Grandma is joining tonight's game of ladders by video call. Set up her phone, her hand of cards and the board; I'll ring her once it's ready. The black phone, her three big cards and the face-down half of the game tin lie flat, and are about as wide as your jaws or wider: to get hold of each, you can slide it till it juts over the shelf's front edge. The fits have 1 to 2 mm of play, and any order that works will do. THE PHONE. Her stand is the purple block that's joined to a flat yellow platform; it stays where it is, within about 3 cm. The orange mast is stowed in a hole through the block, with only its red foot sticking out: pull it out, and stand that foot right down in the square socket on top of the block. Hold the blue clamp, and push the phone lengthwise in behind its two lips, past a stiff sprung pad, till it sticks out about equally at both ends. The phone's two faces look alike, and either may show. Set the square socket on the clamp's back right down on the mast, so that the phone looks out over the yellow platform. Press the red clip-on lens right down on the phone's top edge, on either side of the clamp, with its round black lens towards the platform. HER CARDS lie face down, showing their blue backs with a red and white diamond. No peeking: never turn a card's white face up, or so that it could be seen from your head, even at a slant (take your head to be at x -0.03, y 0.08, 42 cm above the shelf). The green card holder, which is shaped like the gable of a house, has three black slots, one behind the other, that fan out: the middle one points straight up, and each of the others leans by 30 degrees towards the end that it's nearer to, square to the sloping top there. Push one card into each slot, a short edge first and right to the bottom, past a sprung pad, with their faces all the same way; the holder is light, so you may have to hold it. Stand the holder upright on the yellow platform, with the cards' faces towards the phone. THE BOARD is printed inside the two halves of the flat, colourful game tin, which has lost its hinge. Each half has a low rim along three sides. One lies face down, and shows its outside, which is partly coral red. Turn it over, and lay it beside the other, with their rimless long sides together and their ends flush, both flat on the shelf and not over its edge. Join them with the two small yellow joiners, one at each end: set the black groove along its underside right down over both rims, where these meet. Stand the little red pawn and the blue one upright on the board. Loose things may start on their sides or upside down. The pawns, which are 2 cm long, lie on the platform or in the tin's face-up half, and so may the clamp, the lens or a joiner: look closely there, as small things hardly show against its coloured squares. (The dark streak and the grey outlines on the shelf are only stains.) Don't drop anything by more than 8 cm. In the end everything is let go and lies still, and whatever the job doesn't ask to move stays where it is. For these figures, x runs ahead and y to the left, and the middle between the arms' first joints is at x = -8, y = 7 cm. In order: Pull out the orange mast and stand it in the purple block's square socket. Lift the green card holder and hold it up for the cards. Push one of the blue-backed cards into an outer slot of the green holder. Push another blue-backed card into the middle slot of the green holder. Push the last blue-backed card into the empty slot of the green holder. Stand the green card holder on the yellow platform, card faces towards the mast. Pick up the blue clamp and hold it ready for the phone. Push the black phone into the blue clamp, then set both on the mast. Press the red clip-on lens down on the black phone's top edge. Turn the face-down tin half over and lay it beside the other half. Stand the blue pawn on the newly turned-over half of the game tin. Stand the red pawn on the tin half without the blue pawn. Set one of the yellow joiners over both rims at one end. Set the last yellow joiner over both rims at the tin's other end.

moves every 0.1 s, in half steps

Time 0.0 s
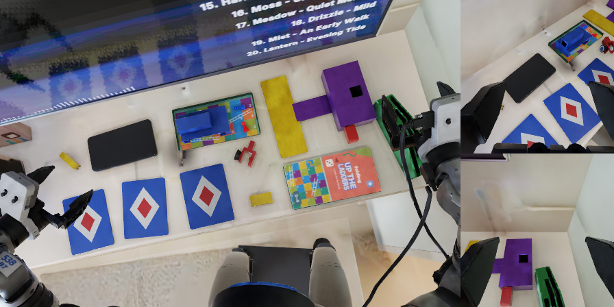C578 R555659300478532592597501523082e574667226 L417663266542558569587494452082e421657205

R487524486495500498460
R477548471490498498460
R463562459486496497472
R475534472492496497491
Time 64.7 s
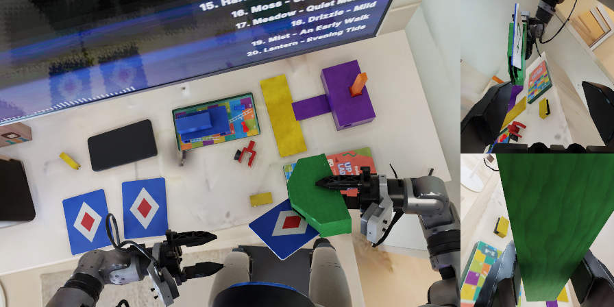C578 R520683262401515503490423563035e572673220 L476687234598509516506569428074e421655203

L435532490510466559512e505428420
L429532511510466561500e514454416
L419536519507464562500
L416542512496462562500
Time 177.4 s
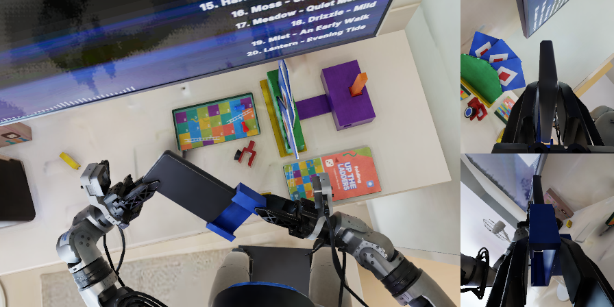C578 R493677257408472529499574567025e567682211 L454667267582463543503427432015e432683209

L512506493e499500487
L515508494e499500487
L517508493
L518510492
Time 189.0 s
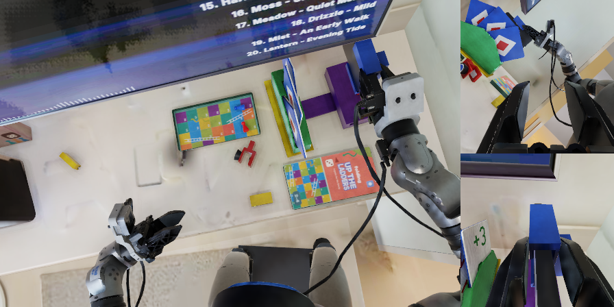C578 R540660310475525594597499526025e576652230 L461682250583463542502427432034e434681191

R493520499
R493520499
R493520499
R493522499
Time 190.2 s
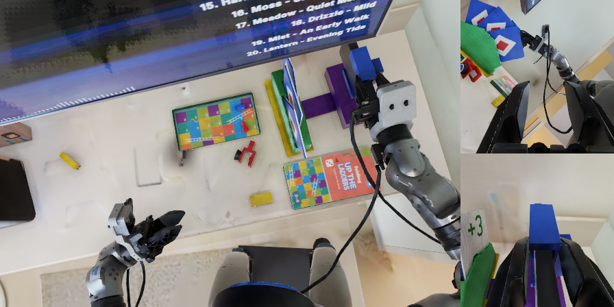C578 R540666310475524594596499526025e576656229 L461682250583463542502427432034e434681191

R496512500
R496512500
R495512498
R495512498
R495512498
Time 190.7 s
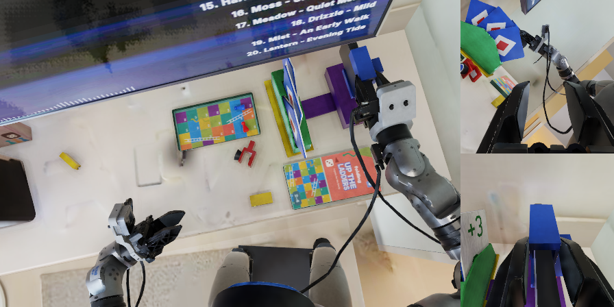C578 R540666310475524594596499526025e576656229 L461682250583463542502427432034e434681191

R495512498
R497510497
R497510497
R497510499
R500500500500500500490
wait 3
R501496497 L518514516499490524500
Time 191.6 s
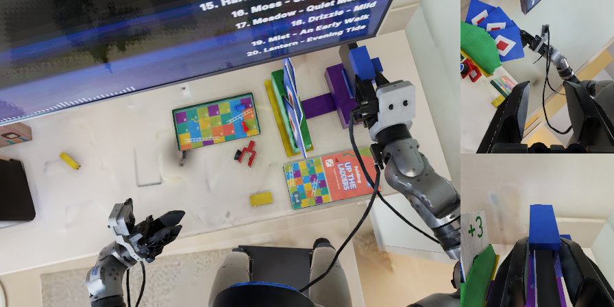C578 R540666310475523594596499526025e576656229 L461682250583465543504426432034e434681191

R505494496 L535528531499478550500
R505494496500502500520 L546534541503472568500
R506492498500502500520 L547534543506472571500
R504494500500502500517 L545534546506472571524
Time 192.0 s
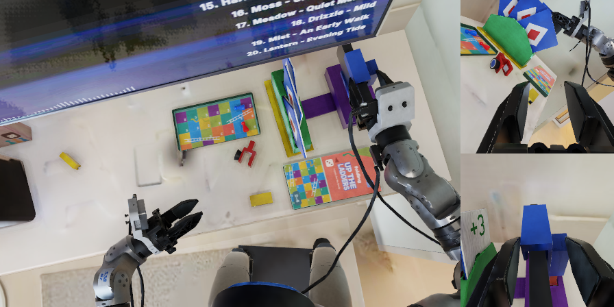C578 R539667310474524594596499527043e576656229 L468688257583496556540434436039e436681188

R504492500 L545536546504470572524
R508486488 L545536546504470572513
R511484474 L547538543503472573500
R515478448 L547538543503472573500
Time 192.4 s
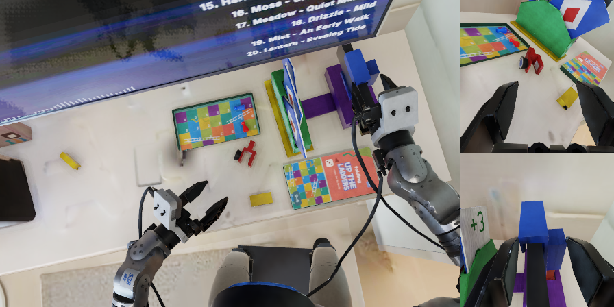C578 R541667306475525594597499526044e577654226 L476695266565528570574460446057e438684191

R517472432 L545538540502472571500
R508470451 L546542537500472572500
R493472479506498504500 L545544535498472572500
R495484498 L531534517497482549500
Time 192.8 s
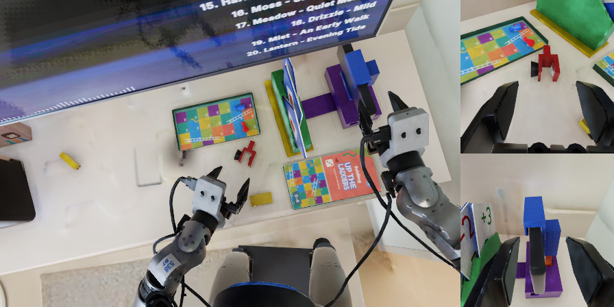C578 R542664299475524594596499526044e580650220 L484700274538548579592494460057e443692205

R502492499 L516524497496494526500
R503494501 L500510494500498511500
R503496501
L504494500
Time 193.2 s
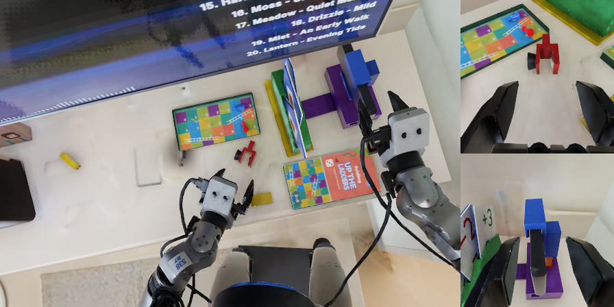C578 R542663299475524594596499526044e580650220 L484703273532553579593500462057e446693207

L503492503
L503494503
L503496503
L503498501
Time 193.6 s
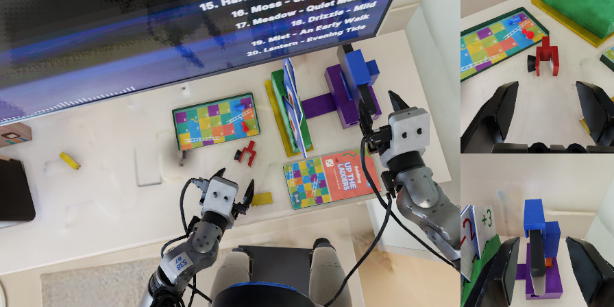C578 R542663299475523594597499526044e580650220 L484703273532552580593501462057e446693207

hold
hold
hold
hold
L503506518501502497500
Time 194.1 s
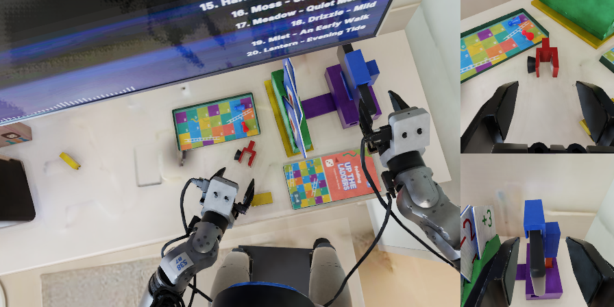C578 R542663299475523594597499526044e580650220 L485702273532551580593501462057e446693208

L508512534502500495500
L505516537
L506518530
L506516526
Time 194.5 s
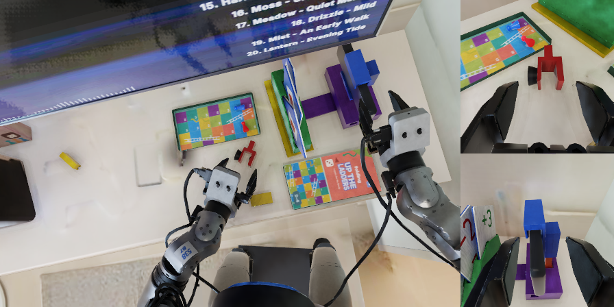C578 R542663299475523594597499526044e580650220 L486704279533550580593500462057e446693211

L508514523
L506512519
L504510516
L504508514
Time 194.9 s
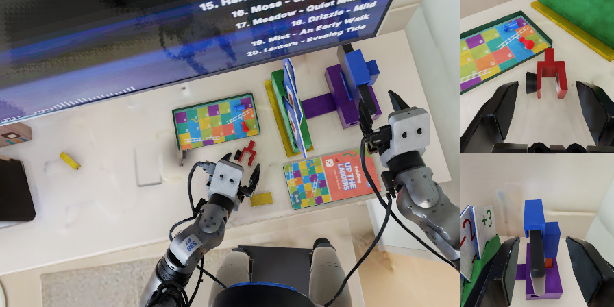C578 R542663299475523594597499526044e580650220 L487707282533550580593500462057e447693213

L504508516
L504508516
L503506512502500499460
L500502506502500499460
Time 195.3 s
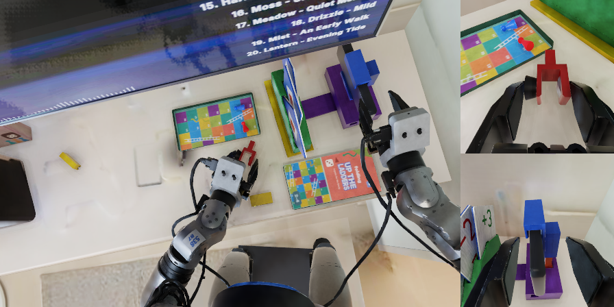C578 R542663299475523594597499526044e580650220 L488708283533550580593500462041e448694214

L502498504502500499460
L499500503500500500463
L499500503500500500463
L499500503500500500463
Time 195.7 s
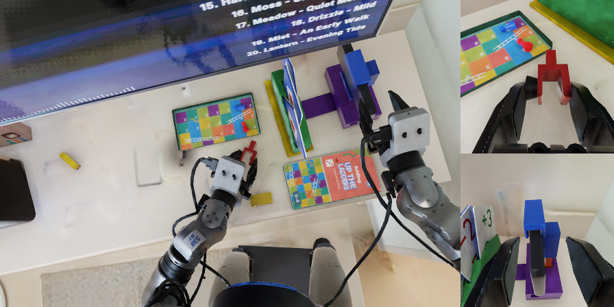C578 R542663299475523594597499526044e580650220 L488708284534549580592499462038e448694214

L498498501
hold
hold
L498500501
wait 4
R483492492502480484485 L501470502
R466484486504462468485 L503440501503502501490
